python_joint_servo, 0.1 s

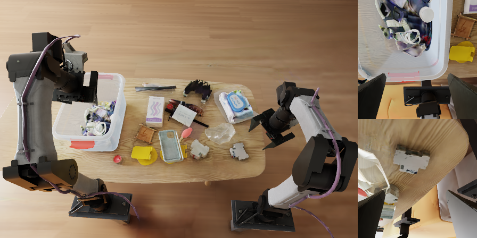R joints -6 93 75 -73 -5 53, 261 -294 126, -1 9 -100, -86 -51 -4, 87. L joints 11 84 109 -88 6 11, 269 354 308, 47 0 -89, -1 -100 0, 87. Camera -137 3 865, 54 3 -84, 6 -100 0
right.servo_j([-0.103, 1.617, 1.304, -1.280, -0.087, 0.929])
right.gripper.move(0.087)
left.servo_j([0.200, 1.473, 1.910, -1.530, 0.098, 0.189])
left.gripper.move(0.087)

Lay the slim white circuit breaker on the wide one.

right.servo_j([-0.111, 1.665, 1.233, -1.228, -0.170, 1.117])
